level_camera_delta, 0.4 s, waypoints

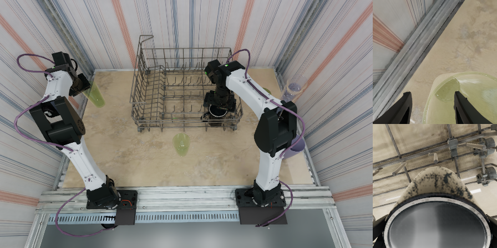R 135 696 467, 2 100 5, 96 0 -26, 83. L -521 708 603, -26 86 43, 80 -5 59, 39. Camera 845, -1 87 49, 100 1 0

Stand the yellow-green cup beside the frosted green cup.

R497527505504499503459 L500509499500500500496
